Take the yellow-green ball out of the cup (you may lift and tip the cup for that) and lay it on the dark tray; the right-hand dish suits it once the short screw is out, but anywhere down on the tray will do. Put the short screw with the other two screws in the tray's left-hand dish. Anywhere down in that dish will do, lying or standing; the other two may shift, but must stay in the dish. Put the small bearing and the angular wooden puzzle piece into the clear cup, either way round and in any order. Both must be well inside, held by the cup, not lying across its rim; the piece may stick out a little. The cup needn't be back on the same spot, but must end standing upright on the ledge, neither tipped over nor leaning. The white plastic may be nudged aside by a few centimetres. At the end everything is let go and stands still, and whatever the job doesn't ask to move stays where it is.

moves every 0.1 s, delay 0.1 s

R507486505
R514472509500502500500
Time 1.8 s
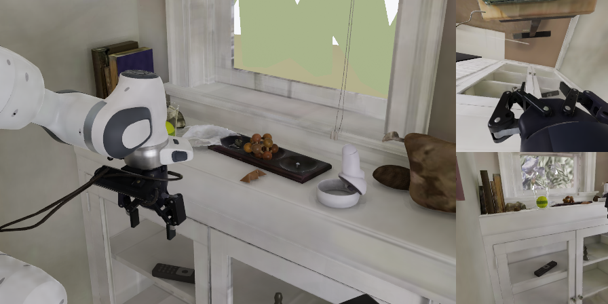C523 R459656502500600507414497550089e395556402

R524453516500503500500
R532441519499504500500
R537434521499505500500
R540433522498506500500
R545440526497506500500
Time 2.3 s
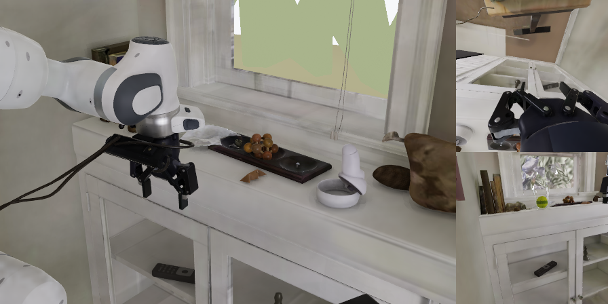C523 R466641507502600509415497552089e396555404

R549447529497506500500
R550463530496506500490
R550476530496506501490
R548484529496506501492
R536491521496504501500
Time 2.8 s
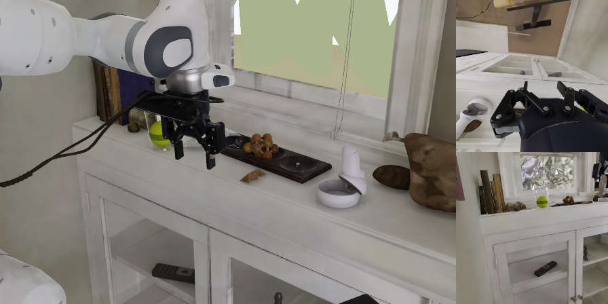C523 R483622517504599510418497557078e404552417

R535491521497504501492
R535490522498504501492
R540488524498504500494
R533490520498504501500
R534491522498504501493
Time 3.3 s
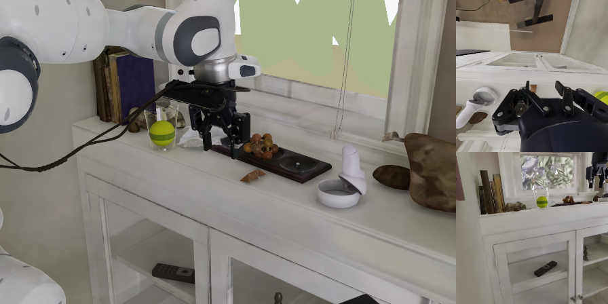C523 R496620525505599509421499561070e412551429

R536491524499504501493
R539490527499504501493
R532491522499504502500
R534493523499504502493
R536494525499504502493
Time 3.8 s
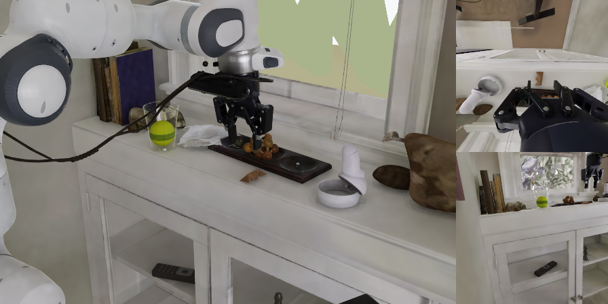C523 R509618532507599508423500564063e421553440

R540494528500504502493
R532495522500503502500
R534499523500503502500
R535502524
R537504526499502501500
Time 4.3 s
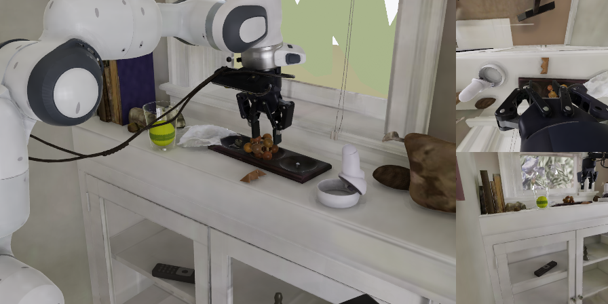C523 R521618540507599508426500568056e429558451

R531504522
R528505520
R524505518500501502500
R522503515
R519503512
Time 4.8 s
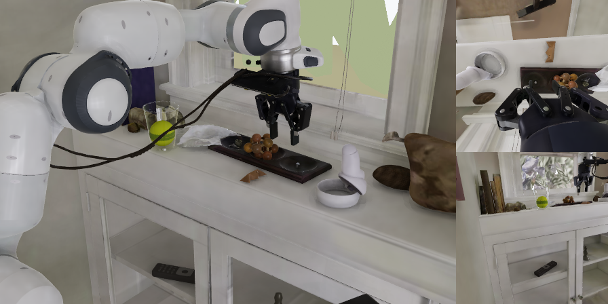C523 R531621547508599507428501570056e438565461

R516502510
R513501509
R511499508
R510499507500499501500
R509499506
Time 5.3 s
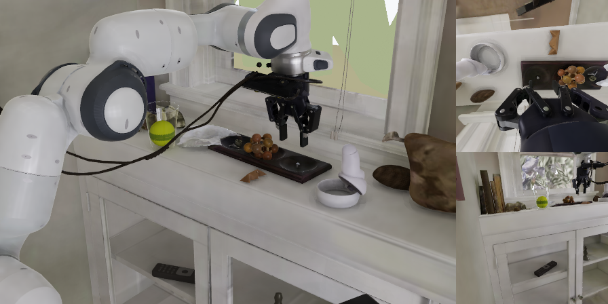C523 R536623550508599507429500570056e443570465

R509500505
R506499504
R504498502
R502497501
R501496500
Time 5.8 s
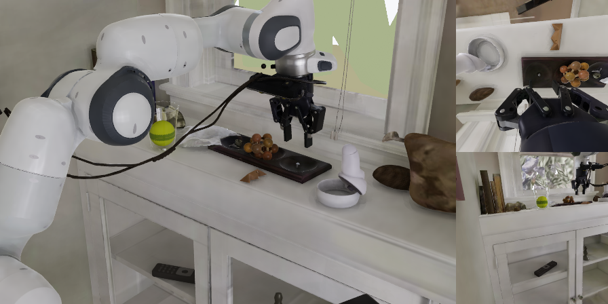C523 R539625552508599507429501571056e445573467

R500496499
R500496499
R500496499
R500496499
R500497499
R500497499
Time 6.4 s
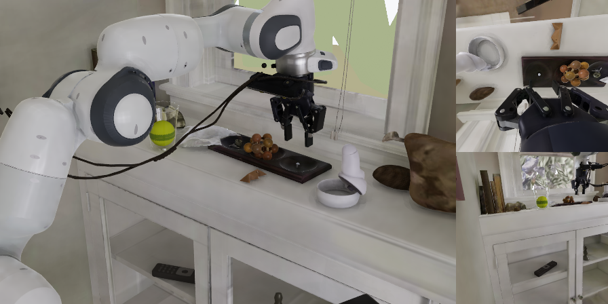C523 R540624552508599507429501571056e445573468

R499497499
R499497499
R499497499
R499497499
R499497499
R500497499
R501498499
hold
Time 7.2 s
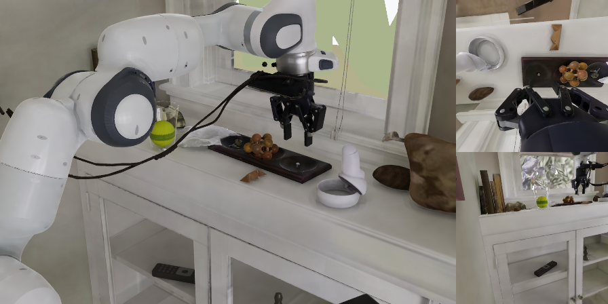C523 R539624552507599507429500570056e446573468

hold
hold
hold
hold
hold
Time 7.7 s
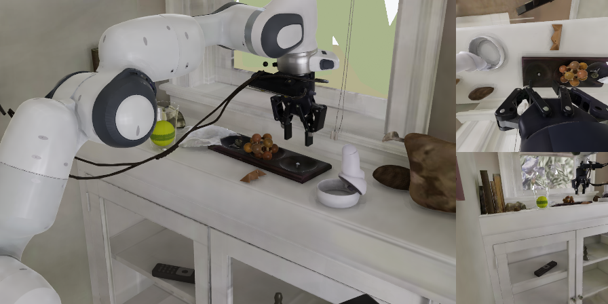C523 R540624551507600507428500570056e446574468

R500504499500501500490
R499509498500501500490
R499515497500501500479
R498521496500501500486
R499524497501501499482
R500524498502501498492
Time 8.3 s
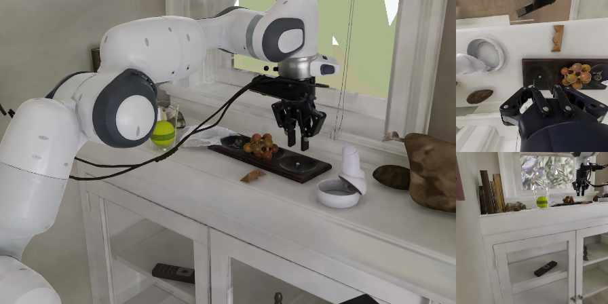C523 R539627551505600506429500570033e446574468

R499520499502500498494
R497516499
R496512499
R496509500
R495509500
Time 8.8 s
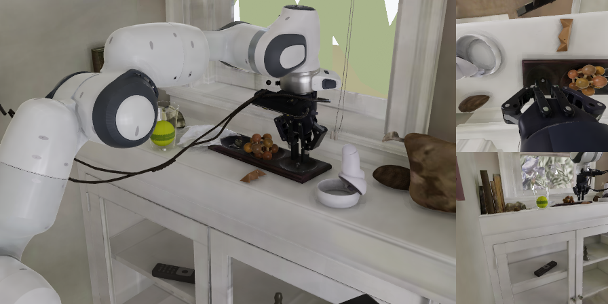C523 R541634550505600506429500570026e446574468

R495508500
R495508501
R495506501
R495503501
R495501501
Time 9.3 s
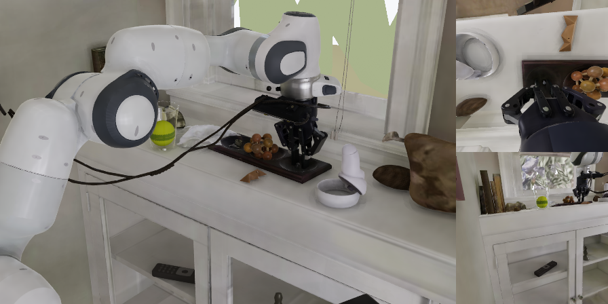C523 R541638550505600506429500570026e446574468

R495500501
R495499501
R494499501
R493501499
R494502498
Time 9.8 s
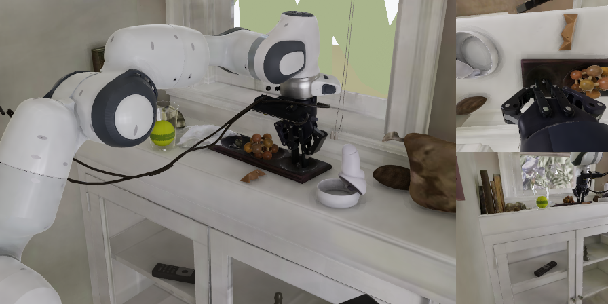C523 R541637551506600507429500570026e446573468

R495504497
R496504498
R496504498
R496504498
R496503498
R496503498501500500474
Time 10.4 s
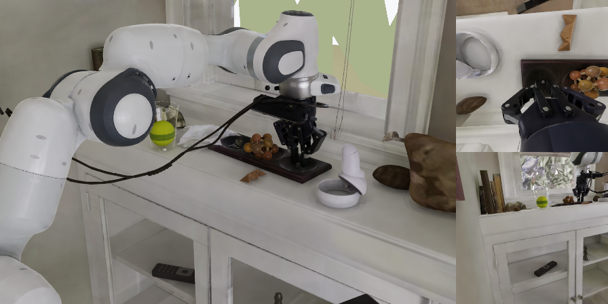C523 R541637551506600507429500570026e445573467

R496503498501500500474
R496503498500500500477
R496503498500500499486
R496503498500500499493
R496503498500500499493
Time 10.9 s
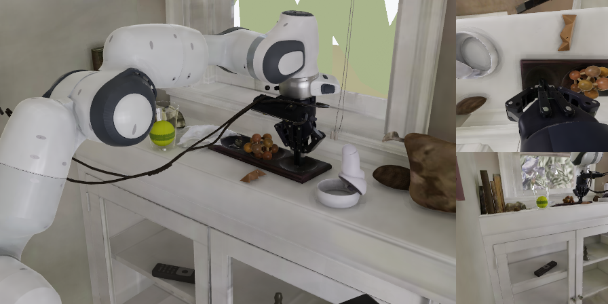C523 R541637551506600507429500570007e445573467

R496503498500500499493
R496503497
R496503497
R497503497
R498503497
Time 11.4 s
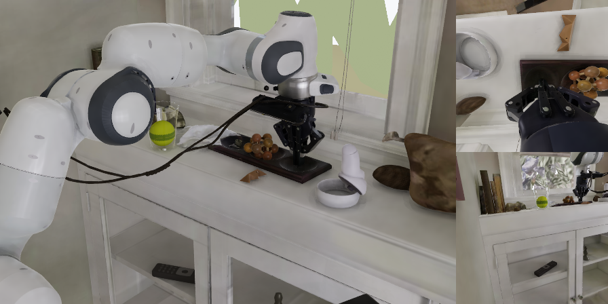C523 R540637551507599508429499570007e445572467

R495489496
R491475494
R480459495
R469449494
R461453499
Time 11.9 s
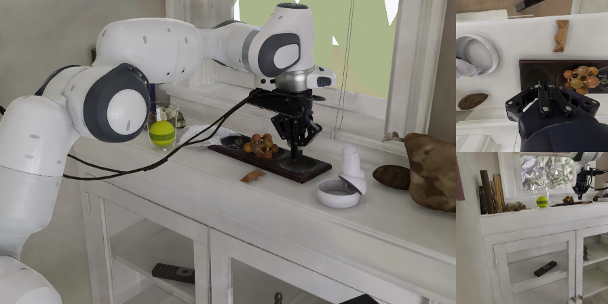C523 R538630551507599509428499569007e443570465

R457461504497502501493
R460473507497503500493
R461486513496503500493
R462493516496503500493
R462498518496503500493
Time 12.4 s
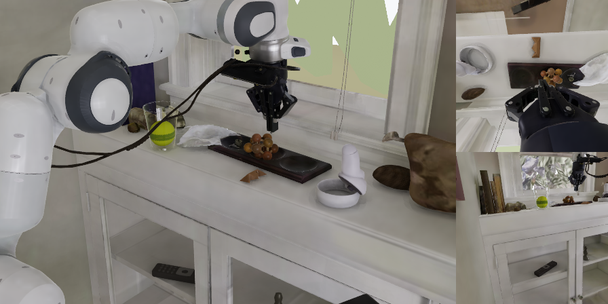C523 R523617557507599511427498568007e436566463

R463501521496504500493
R463503522496504500493
R465504523496504500493
R469511524497503500493
R473518526497503500493
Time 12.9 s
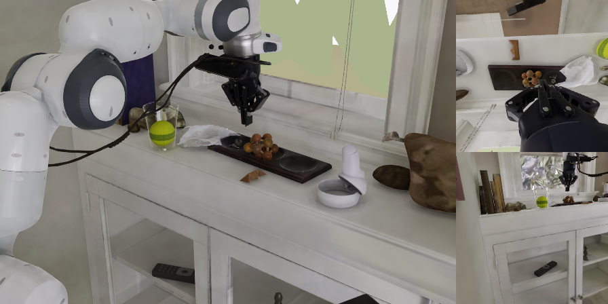C523 R509617568506599510427497568007e433566466

R481521524497503499493
R490527522497504499493
R498529520498504498493
R502529518498504498493
R505523514499503497493
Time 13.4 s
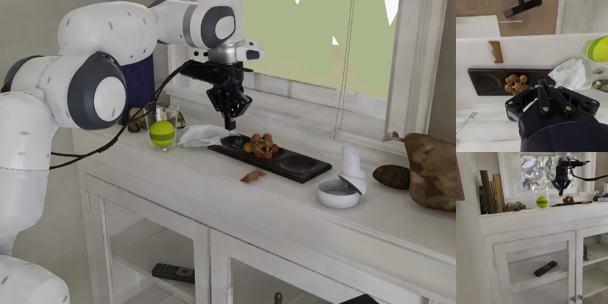C523 R500624576504600509427497568007e432567469

R506520510499503497493
R506517507499503497493
R505515505499503498493
R505515504499503498493
R505514504499503498493
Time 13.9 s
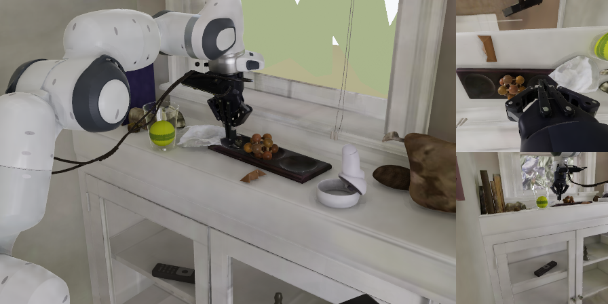C523 R501630578505600508427498568007e432569472

R505514504499503498493
R505514505499503498493
R505513505500503498493
R504510504500503498493
R504507503499503498493
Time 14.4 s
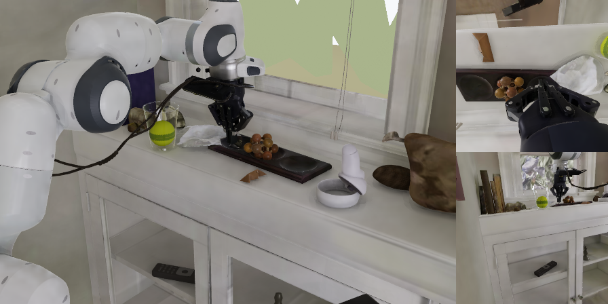C523 R501634579505600508427498568007e433570472

R503505503499503498493
R503504503499503498493
R503504503499503498493
R503504503499503498493
R503504503499503498493
R503504503
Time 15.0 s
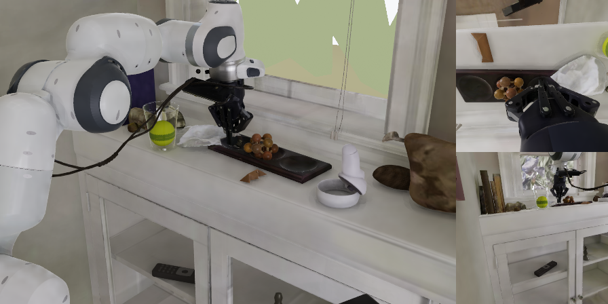C523 R501635579506600508428499569007e433570472

R503503503
R503501502
R503499501
R502498501
R502498501
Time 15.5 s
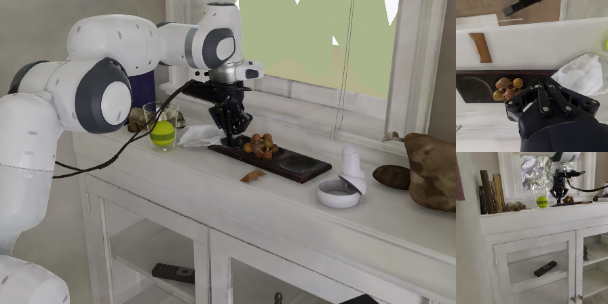C523 R502636579507600507429500570007e433570473

R502499500
hold
hold
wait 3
R500500500500500500514
R499500500500500501513
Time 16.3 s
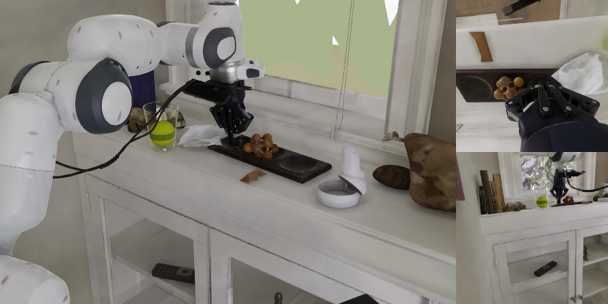C523 R502635579507599507429500571007e433570473

R499500500500500501513
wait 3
R498500499
R498500499
R498500499
R498500499
R498500499
R496486497502498500500
R493472495505497499500
R485463488509495497509
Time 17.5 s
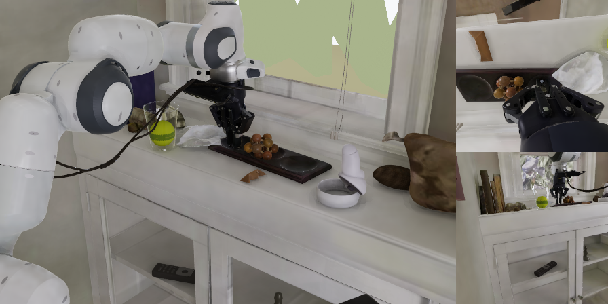C523 R503635580508599508429500571020e432570472

R478457482513492495509
R468465472518490493519
R459476463520488492512
R463490463515490494510
R459497457515489494513
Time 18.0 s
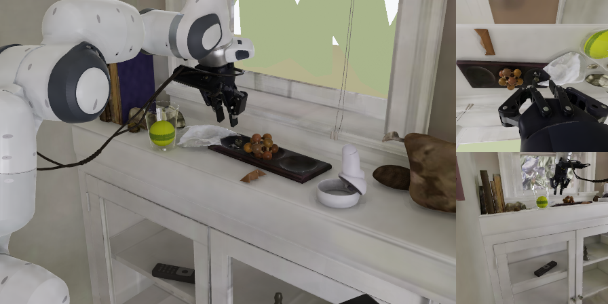C523 R497620579515596526424494565041e425560459

R457499457518489493512
R465501464515490494510
R461500461517490493514
R458497461519489492513
R453498466522488490519
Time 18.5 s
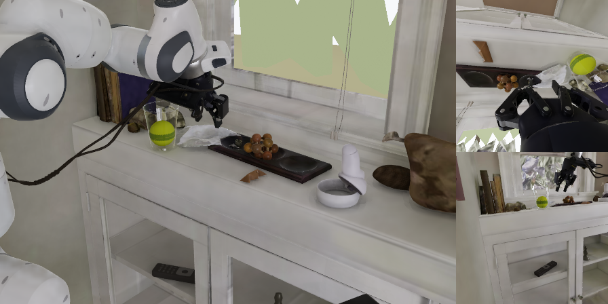C523 R486618571519587545417490555060e415552439

R450499469523488489510
R448503477523488487514
R449505484523489486507
R451508491523490486512
R456509495521491487506
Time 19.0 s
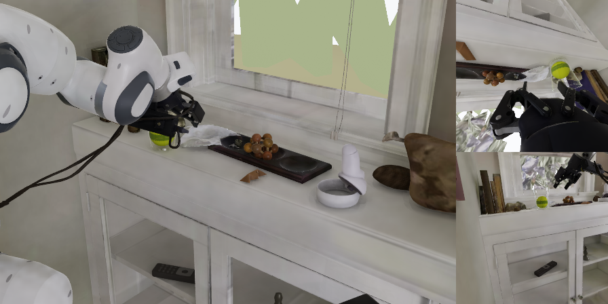C523 R471616568523570567410490542081e407551423

R467509495516493489505
R475508496512495491500
R482506499509496492500
R487505501508497493500
R490506502507498494500
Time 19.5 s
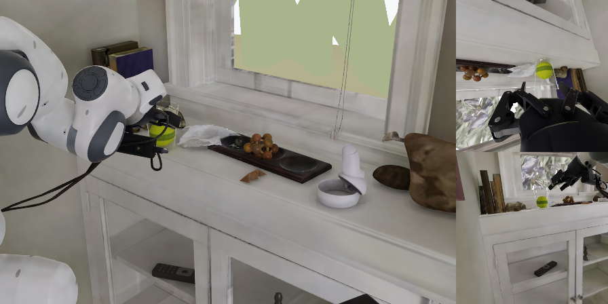C523 R456617571525551582405494532088e410551421

R492506502506498494500
R493506501505498495500
R494506501504498495500
R494505500504498495500
R494505500504499495500
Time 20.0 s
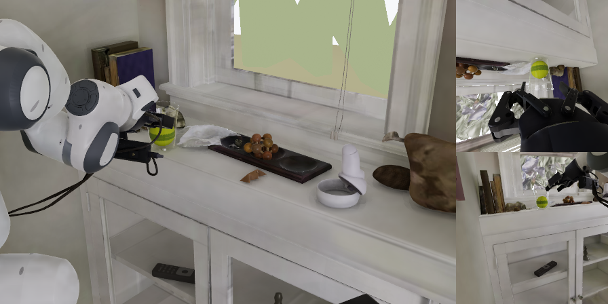C523 R453618573525545586404497529088e412551425

R495505499504499496500
R496505497503499497500
R498504496
R499503495
R500502494
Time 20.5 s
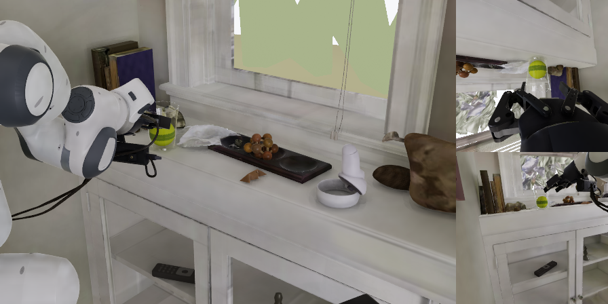C523 R451619575526542587404499528088e412551428

R500502494
R500502494
R500502494
R500502494
R500503494
R499502496
R499501497
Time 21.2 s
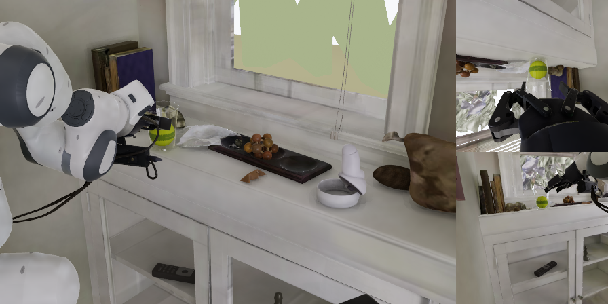C523 R451619574526541588404500528088e413551428

R499499498
hold
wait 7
R501502506
R504506512
R507511522
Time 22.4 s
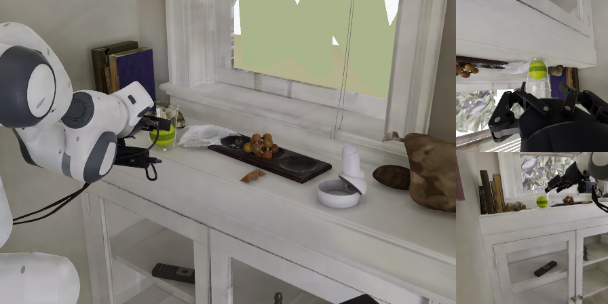C523 R451619574525540588404499528088e413551429

R511515532
R514516538
R514516540501502499500
R513514538
R510510530
